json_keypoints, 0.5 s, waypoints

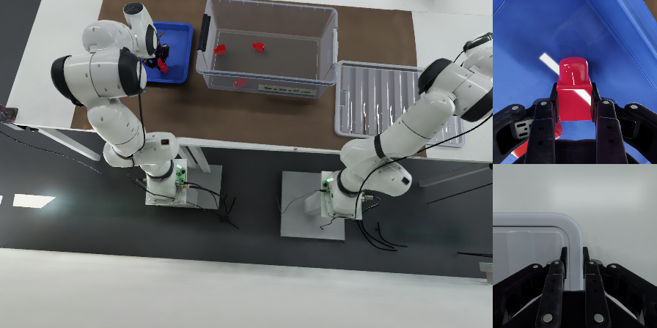R 522 -928 20, 26 -1 -97, -3 -100 0, 21. L 480 480 28, 0 1 -100, -75 66 0, 32. Camera -277 30 1180, 26 1 -97, 8 -100 1
{"right": {"points": [490.2, -927.7, 135.9, 522.1, -908.2, 20.1, 521.0, -948.8, 20.1]}, "left": {"points": [480.0, 479.1, 147.7, 460.7, 496.7, 27.7, 499.7, 462.6, 27.6]}}

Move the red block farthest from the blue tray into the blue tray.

{"right": {"points": [490.2, -927.7, 136.1, 521.8, -918.3, 20.3, 521.3, -938.6, 20.3]}, "left": {"points": [471.3, 482.1, 145.2, 463.5, 489.3, 25.3, 479.0, 476.0, 25.2]}}
